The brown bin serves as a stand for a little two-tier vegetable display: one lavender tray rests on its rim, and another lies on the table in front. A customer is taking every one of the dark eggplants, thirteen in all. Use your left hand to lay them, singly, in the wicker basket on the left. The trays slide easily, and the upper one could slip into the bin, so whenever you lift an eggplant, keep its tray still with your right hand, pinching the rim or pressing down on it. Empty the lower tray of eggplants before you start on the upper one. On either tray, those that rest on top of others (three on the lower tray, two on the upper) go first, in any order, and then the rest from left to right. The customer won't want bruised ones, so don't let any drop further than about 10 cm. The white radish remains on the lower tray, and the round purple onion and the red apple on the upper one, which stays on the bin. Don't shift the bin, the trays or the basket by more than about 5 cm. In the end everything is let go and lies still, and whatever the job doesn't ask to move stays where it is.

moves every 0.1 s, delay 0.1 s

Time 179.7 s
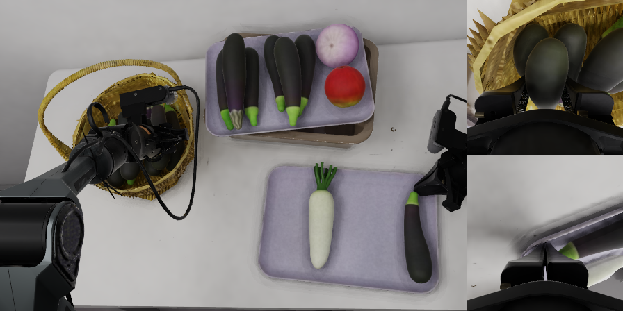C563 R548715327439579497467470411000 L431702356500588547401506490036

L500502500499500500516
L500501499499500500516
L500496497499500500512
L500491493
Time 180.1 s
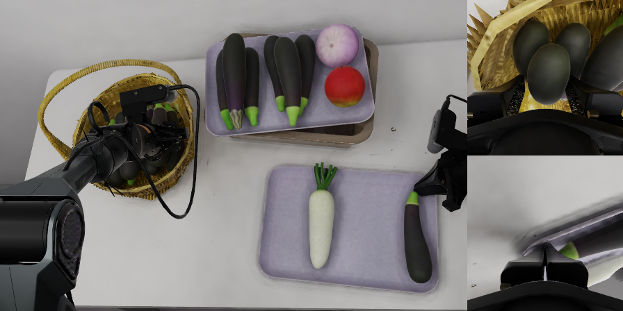C563 R548715327439579497467470411000 L431702356500588548401506490051

L504479487
L508468481498501500500
L520462477498502501500
L530462475497503501500
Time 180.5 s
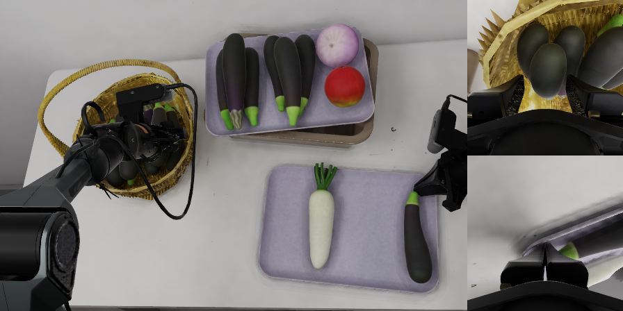C563 R548715327439579497467470411000 L432695353500589546401506489051

L549470469496503501500
L561477465495503501500
L571486463495503501500
L575492463495503501500
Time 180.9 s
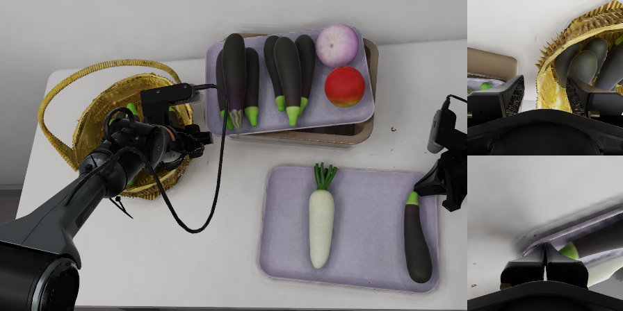C563 R548715327439579497467470411000 L451688342502591541400504494051

L577497465497502501500
L578498467498501501500
L577502469
L577504469499500501500
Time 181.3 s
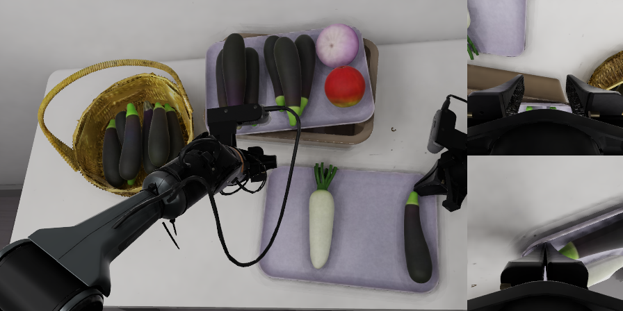C563 R548715327439579497467470411000 L477690330502593537400503497051

L576505470
L576505470
L575505470502499501500
L575505469503499502500
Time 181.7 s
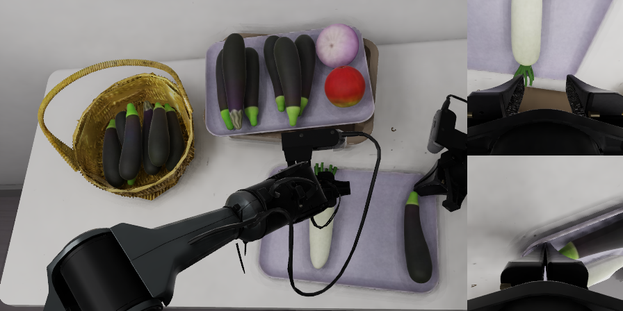C563 R548715327439579497467470411000 L504695320502593537400503499051

L570504471504499502500
L565503472504499501500
L556501476504499501500
L550500478504499500500
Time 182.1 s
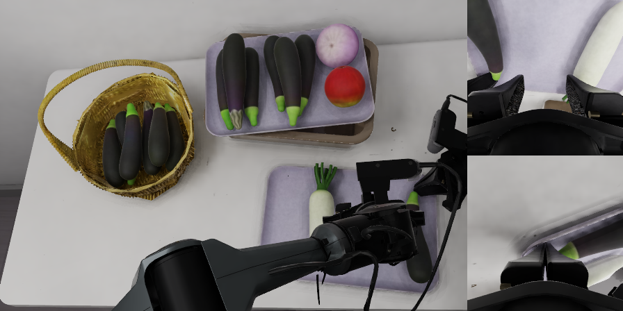C563 R548715327439579497467470411000 L528700309501592539400501500051

L541498482504499500500
L534496485504498500500
L524494489504498501500
L518492491503499501500
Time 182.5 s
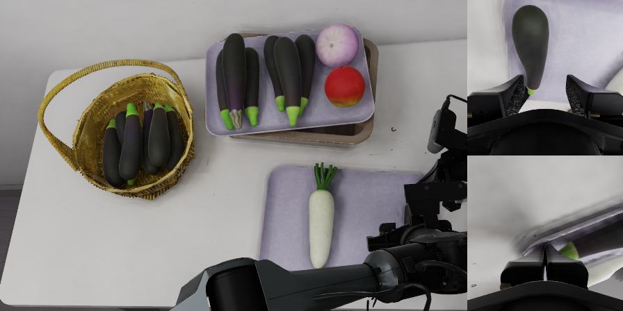C563 R548715327439579497467470411000 L541703304501591541400502499051

L509491495
L503490498
L499489499
L499489499
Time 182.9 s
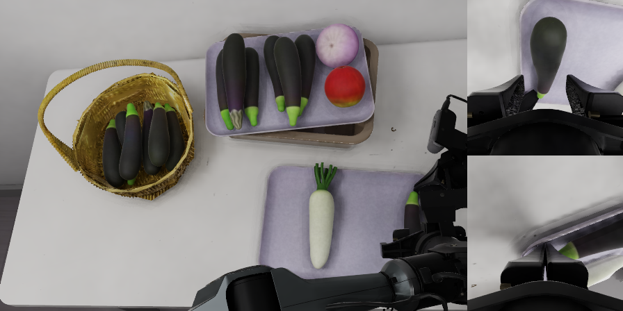C563 R548715327439579497467470411000 L543703302501591542400501499051

L499489499
L499489499
L500490499
L501491500
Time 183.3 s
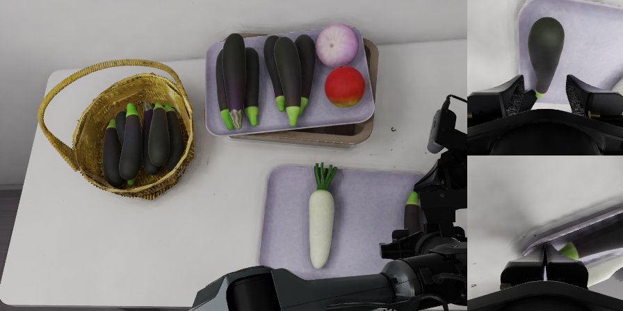C563 R548715327439579497467470411000 L543703302499590543400500499051

L501492500
L501495501
L500498500
hold
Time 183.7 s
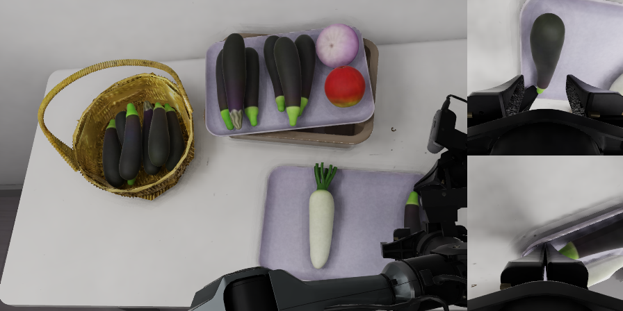C563 R548715327439579497467470411000 L543701302500590543400501499051

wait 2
L500509500
L500517500
L500526500
L500534499
L500534499
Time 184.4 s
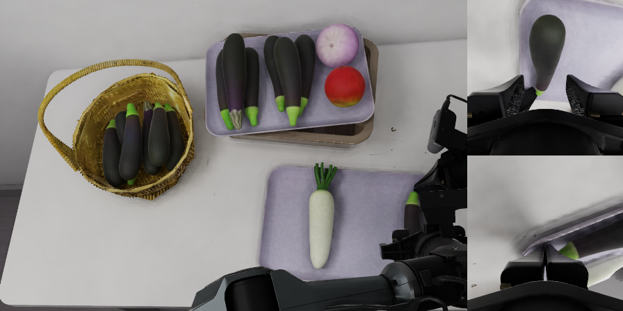C563 R548715327439579497467470411000 L543705303500590544400501498051

L500530499
L500520499
L501513499
L500509499
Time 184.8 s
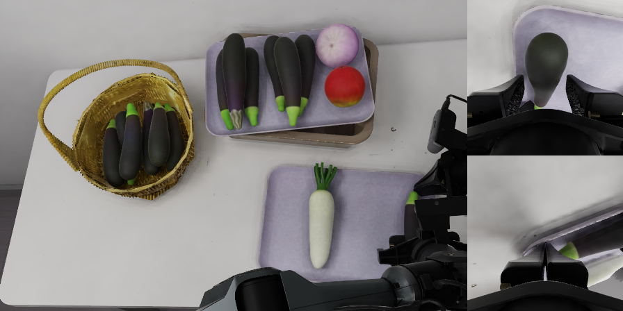C563 R548715327439579497467470411000 L543710303500590544400501498051

L500508499
L500508499
L500508499
L500507499
L499505500
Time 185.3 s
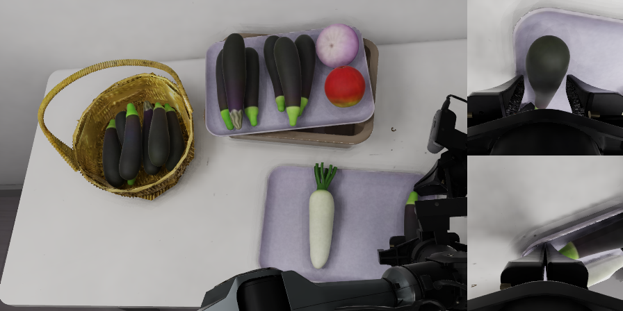C563 R548715327439579497467470411000 L543712302500590544400501498051

L499503500
hold
hold
hold
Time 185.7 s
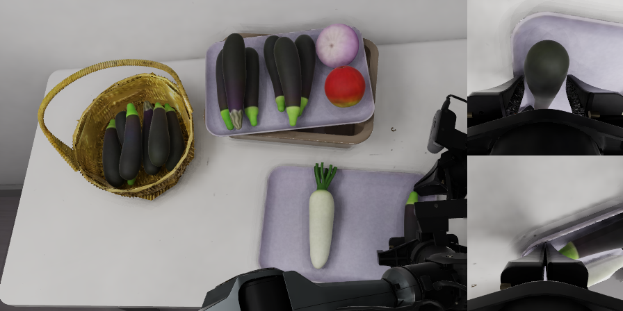C563 R548715327439579497467470411000 L543712302500590543400500499051

L500500500500499500466
L500500500500499500466
L500499500500499500479
L500499500500500500483
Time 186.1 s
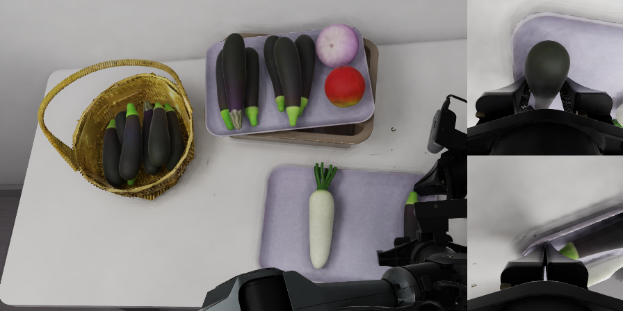C563 R548715327439579497467470411000 L543712302500590543400501498034

L501499500500500499484
L501499500500500499484
L500491499
L500483499
L497475498
L495468498
L485463498500499501490
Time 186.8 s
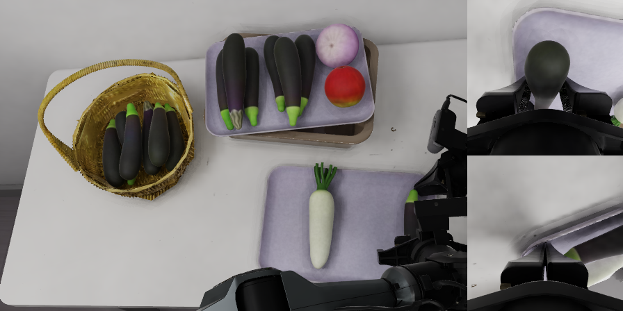C563 R548715327439579497467470411000 L543708302501590544400502498034

L474463497
L455462499500497504490
L442461502501496504490
L429462507502494505490
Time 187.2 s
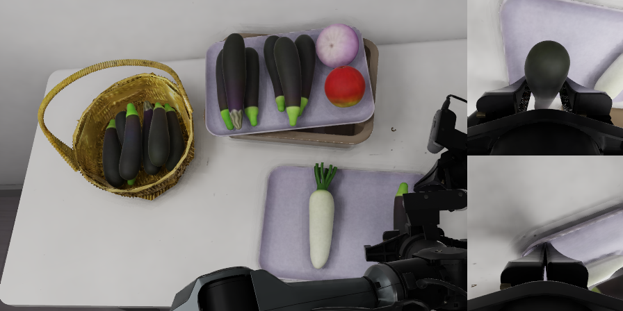C563 R548715327439579497467470411000 L532696301498590544400499497034

L421464513503493505490
L416467516503493504490
L415471517503494504490
L416475519503494504490
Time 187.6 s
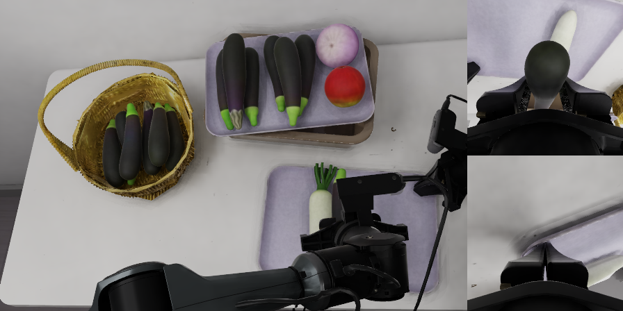C563 R548715327439579497467470411000 L505684306489588546401493489034

L417477520503495504490
L417481522502496504490
L416484523502497504490
L416491526501497505490
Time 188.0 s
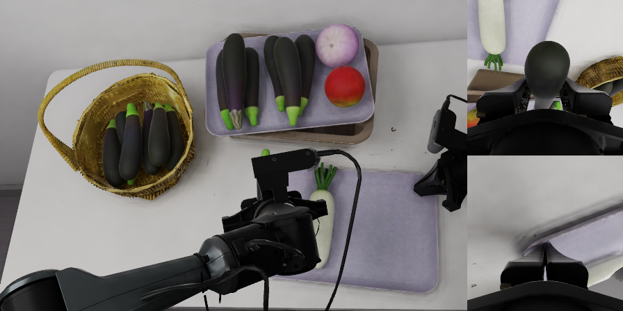C563 R548715327439579497467470411000 L477678313482586547402489482034

L417495529501498505490
L419500533500499505490
L420504535499500505490
L422508536498501505490
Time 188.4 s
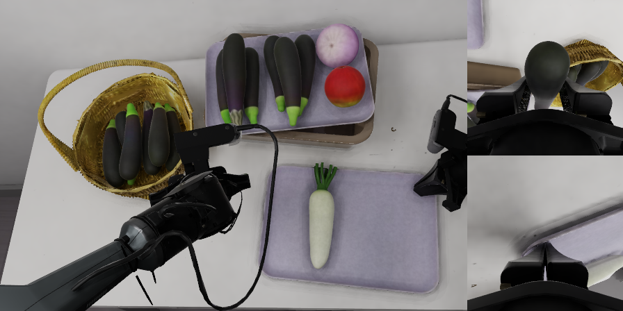C563 R548715327439579497467470411000 L450678325475586545404484478034

L422510537498501505490
L425515537498502505490
L428520537497502504490
L436521535498501503490
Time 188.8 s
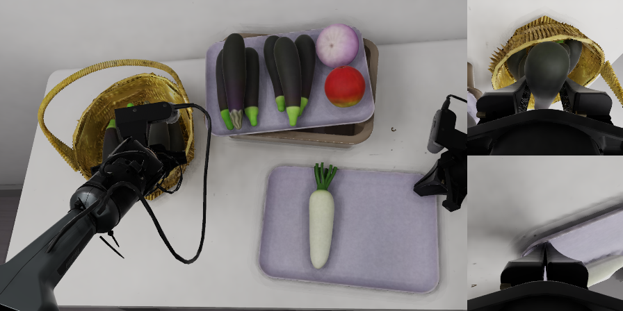C563 R548715327439579497467470411000 L424683337470586542405477479034

L443520535500501502490
L453521530501501502490
L460521527
L471521522501502502490
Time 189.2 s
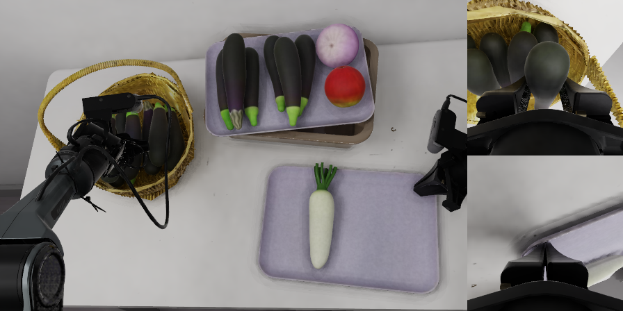C563 R548715327439579497467470411000 L406693347468586540406475479034

L480521518
L489517513
L495514510
L497507507
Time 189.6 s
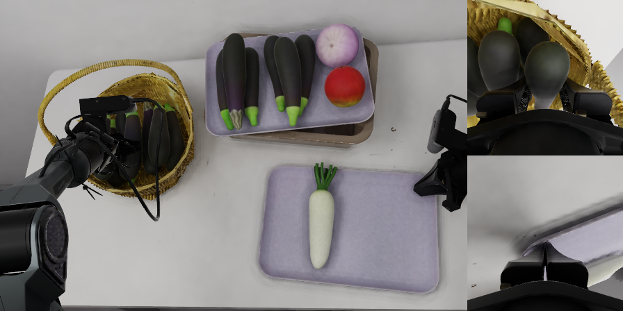C563 R548715327439579497467470411000 L403699351468586540406473481034

L498501505
L498499504
L498499503
L498499503
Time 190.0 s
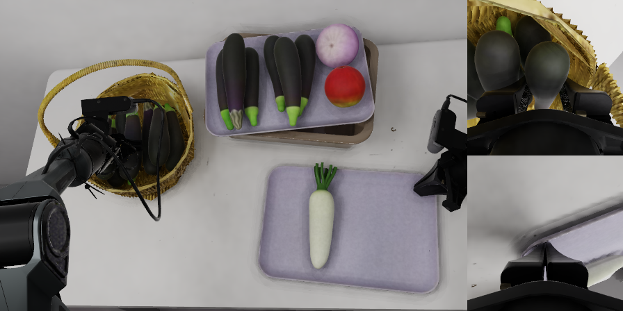C563 R548715327439579497467470411000 L403700351468585541406473481034

L498499503
L499499502
hold
hold
hold
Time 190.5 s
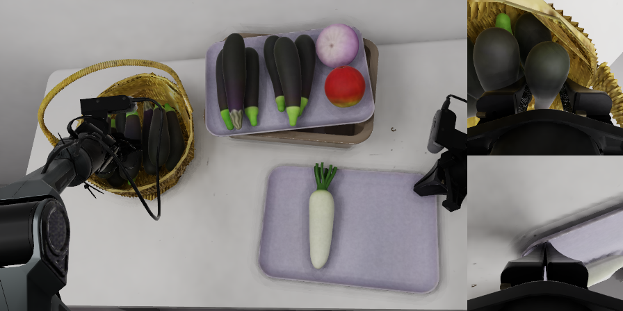C563 R548715327439579497467470411000 L403700352468585541405474481034

R501492500 L499499500500499500519
R502485500 L499498500500499500519
R508473500 L499493498500499500513
R514461500 L499488495
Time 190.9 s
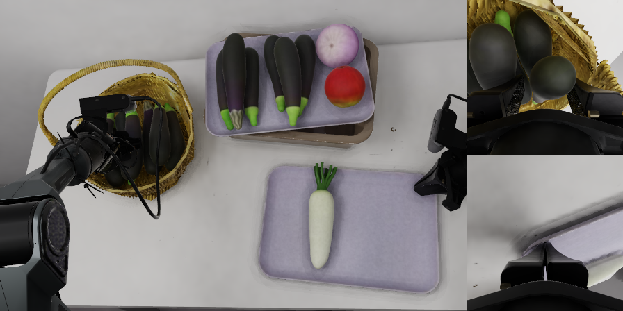C563 R549714328440580498465471411000 L403699352468585542405474480051

R510452507500499502500 L507476490500501500500
R503448513500500503500 L514465487501503500500
R490444526501502503500 L533462487502506499500
R481442536501504503500 L550466487503508498500
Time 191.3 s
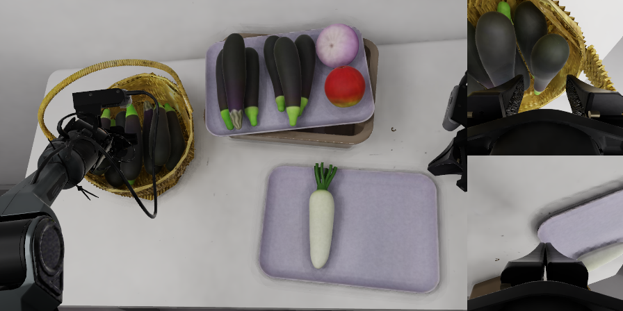C563 R554701336441581504461475411000 L406689351469584545405475481051

R471441546502505503500 L567471494503509495500
R464442549503505503500 L576472501504509493500
R461451548502505503500 L581473511504507491500
R461459545502505503500 L584472519505506489500
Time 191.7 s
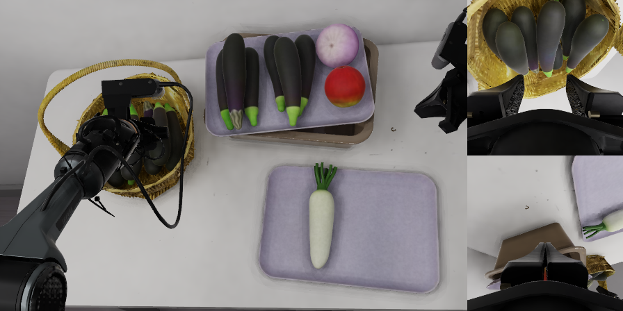C563 R545684358441579517452483414000 L429679351479583553402481491051

R462470539501505503500 L579474525504505489500
R462476535501504502500 L574481527503505490500
R464490526500502502500 L563488527501505492500
R465500519499501501500 L556491526501504493500
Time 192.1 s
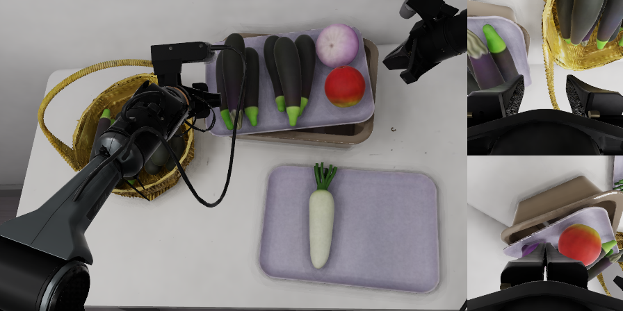C563 R534678375441576526446486417000 L454671362493580559400494497051

R473511508 L545495524501504494500
R480517502 L538497521500503495500
R488515498 L528499515500503497500
R494511497 L522500510499503498500
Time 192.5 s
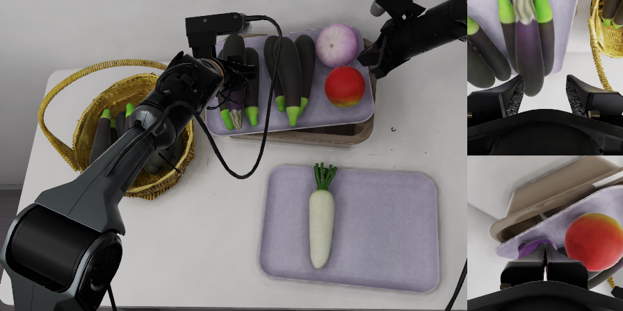C563 R526685379441577525446485418000 L467669370500579561400500499051

R496503495 L514501503
R496499493 L509501499
R496496492498497500500 L506502496
R496496491498497500500 L505502496
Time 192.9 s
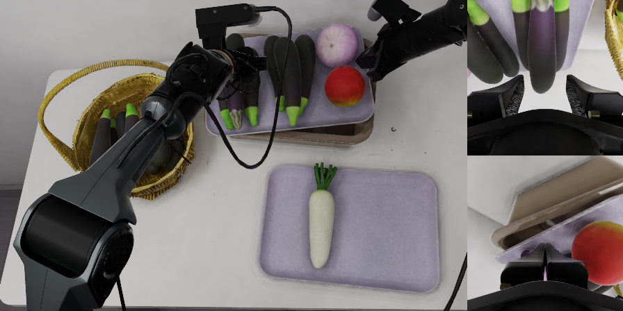C563 R527687380442577526445486418000 L469669372501579561400501500051

R496495491498497501500 L505502496
R497494491498497501500 L505502496
R497495492 L504501497
R497495493 L502501498
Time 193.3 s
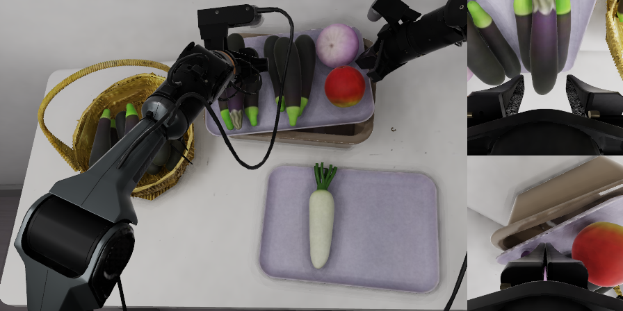C563 R527687379441577525445486417000 L470669371501580560400501501051

R498495495
R499495497
R499496499
R500498500
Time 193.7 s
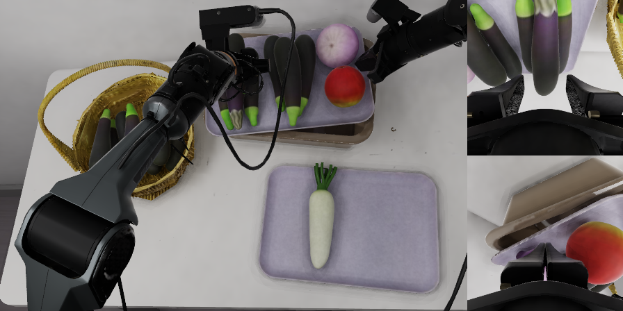C563 R526686378441577524447484417000 L470669371501580560400501501051

hold
hold
R497505501 L501509500500500500505
R493510501 L501518500500500500505
R493514502 L501527500
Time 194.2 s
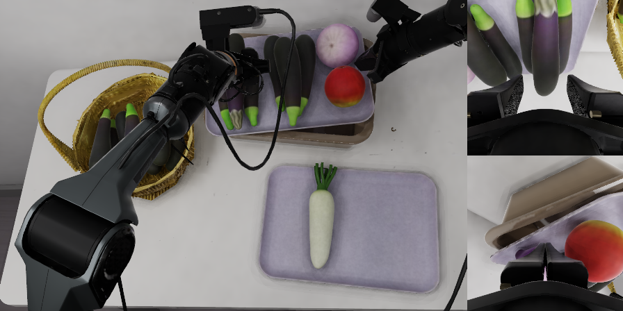C563 R525686378440577523447484416000 L471671371502580560400501501055

R494517502 L501532500
R499519504 L500527501
R502519504 L500521502
R503515504 L501512502
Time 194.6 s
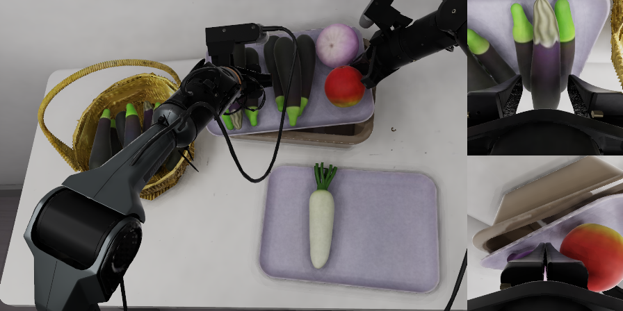C563 R523689377440577522449484416000 L470680371501581559400501501056

R503511504 L501505502
R503509504 L500502501
R503508504
R503508505
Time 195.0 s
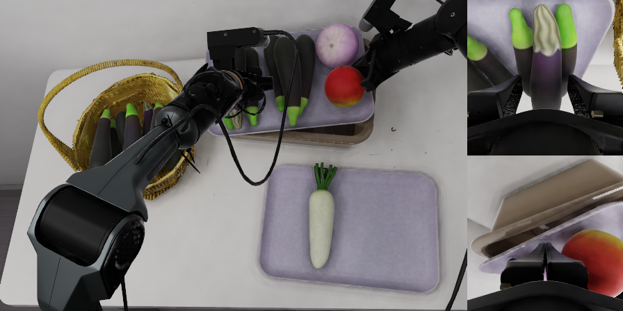C563 R523690377439577522449484416000 L471681371501580559400501501056

R503507505
R503506504
R502504503
R502501502
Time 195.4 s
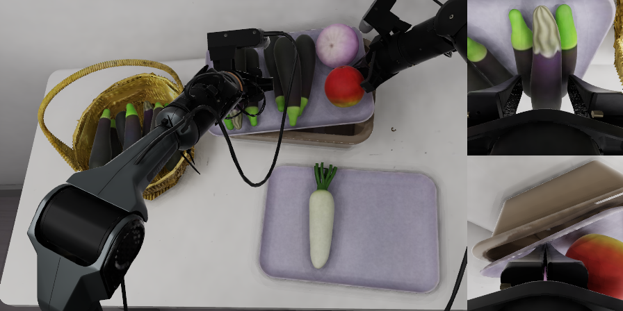C563 R523692377440577523448484416000 L471682371501580560400501501056

R502500501
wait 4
R501501500
R501502500
R501502500
R500503500
R500503500
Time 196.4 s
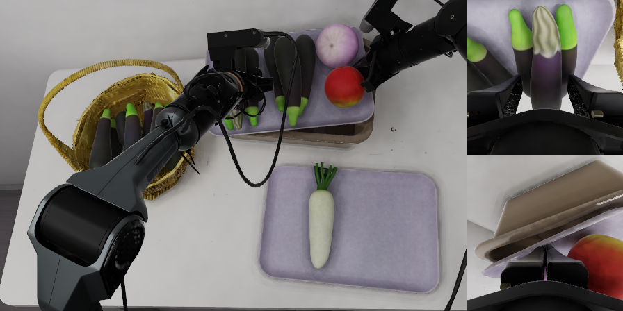C563 R524692378440576523448485416000 L471682371501580560400501501056

R500503500
R500503499
R500503499
R500503499
R500503499
R500502500
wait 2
R500502499
R501502499
R501502499
R501503499
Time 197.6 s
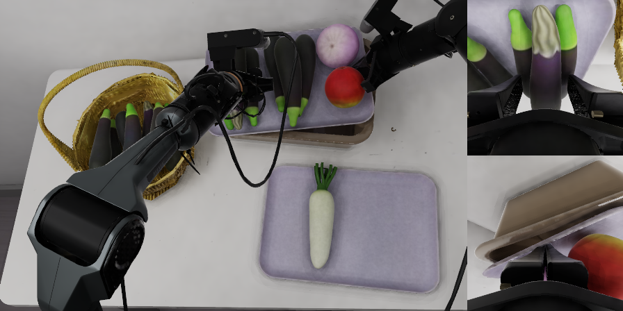C563 R524692378440576524448485416000 L471682371501580560400501501056

R501503499
R501502499
R501502499
R501503499
R501502499
R501502499
R501502499
R501502499
R501502499
